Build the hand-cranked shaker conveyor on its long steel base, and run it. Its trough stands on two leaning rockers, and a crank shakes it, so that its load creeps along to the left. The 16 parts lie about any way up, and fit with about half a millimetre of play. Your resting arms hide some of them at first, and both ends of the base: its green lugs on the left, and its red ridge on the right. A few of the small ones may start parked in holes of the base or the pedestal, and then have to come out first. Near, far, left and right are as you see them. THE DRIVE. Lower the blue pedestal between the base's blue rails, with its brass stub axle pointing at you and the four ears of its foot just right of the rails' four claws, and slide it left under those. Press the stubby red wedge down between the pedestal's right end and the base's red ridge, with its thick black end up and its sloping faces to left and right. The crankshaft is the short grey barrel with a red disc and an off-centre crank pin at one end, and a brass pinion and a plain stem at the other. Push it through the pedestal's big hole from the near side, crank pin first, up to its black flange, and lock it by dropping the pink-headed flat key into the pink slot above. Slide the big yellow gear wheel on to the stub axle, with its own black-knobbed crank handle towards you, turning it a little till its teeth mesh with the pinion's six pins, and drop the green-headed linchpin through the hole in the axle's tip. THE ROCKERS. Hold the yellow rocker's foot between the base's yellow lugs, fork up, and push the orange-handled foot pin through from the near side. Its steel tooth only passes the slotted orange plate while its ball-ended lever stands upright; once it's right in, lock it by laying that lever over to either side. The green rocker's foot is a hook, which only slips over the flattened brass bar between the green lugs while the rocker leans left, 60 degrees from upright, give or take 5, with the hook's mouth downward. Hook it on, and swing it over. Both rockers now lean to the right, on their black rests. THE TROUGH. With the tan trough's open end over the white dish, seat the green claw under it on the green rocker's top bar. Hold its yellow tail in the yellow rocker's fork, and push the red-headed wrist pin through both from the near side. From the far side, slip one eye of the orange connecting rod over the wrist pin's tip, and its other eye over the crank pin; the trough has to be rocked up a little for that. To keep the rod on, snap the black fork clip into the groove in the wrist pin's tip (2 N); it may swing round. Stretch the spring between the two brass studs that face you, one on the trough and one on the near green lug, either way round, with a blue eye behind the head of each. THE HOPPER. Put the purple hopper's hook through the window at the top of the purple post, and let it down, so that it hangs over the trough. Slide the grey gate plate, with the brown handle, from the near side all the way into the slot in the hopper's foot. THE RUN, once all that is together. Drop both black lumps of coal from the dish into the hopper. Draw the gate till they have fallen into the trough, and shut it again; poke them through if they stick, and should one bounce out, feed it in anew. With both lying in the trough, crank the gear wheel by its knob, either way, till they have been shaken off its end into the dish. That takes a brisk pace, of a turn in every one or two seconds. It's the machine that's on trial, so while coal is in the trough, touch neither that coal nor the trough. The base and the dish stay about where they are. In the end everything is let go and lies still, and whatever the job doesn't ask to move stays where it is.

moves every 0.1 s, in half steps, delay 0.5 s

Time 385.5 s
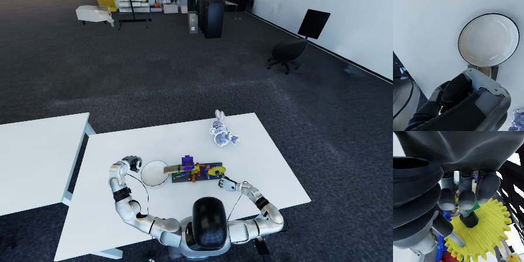C548 R545737361494571570600502507028e589702298 L428694359532594493502507600015e433684303

hold
hold
R502502501500500500481
R502502501500500500481
R502500501500500500488
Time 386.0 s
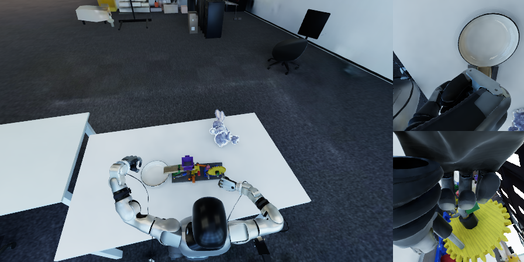C548 R544737360494571570600502507021e589702298 L428694359532594493502507600015e433684303

R502500501500500500488
R500500500500500500488
hold
hold
hold
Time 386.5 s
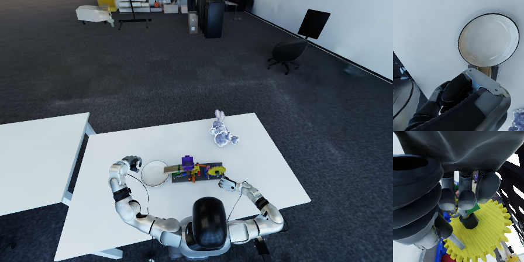C548 R544737360493571570600502507015e589702298 L428694359532594493502507600015e433684303

hold
R478520499
R454542497
R428530494
R420506492
R429472493
R438448493
R464424494
R484406496
